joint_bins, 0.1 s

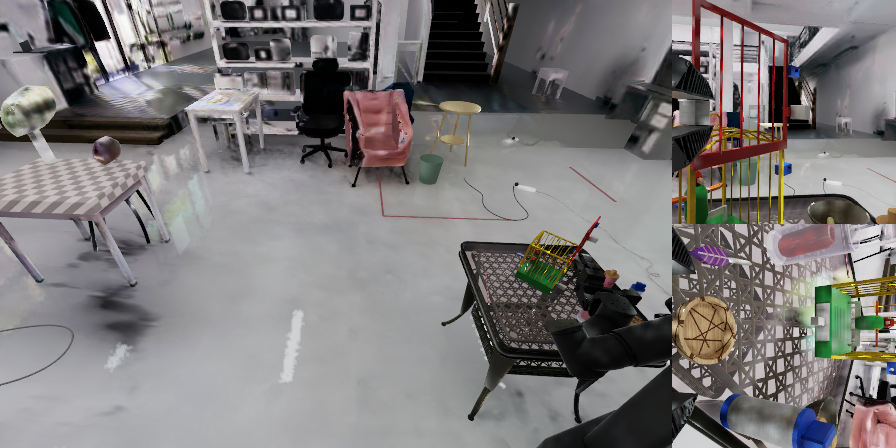R joints 32 -71 51 -124 -24 -23 -39, 206 -183 34, 82 38 -44, 42 -91 0, 88. L joints -33 63 -80 -141 -47 43 9, 416 41 244, 81 -58 0, 0 0 -100, 22. Camera -163 1197 1055, 77 -23 -59, -29 -96 0

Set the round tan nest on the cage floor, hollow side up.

124 133 127 129 126 133 131 239 128 128 128 128 128 128 128 0
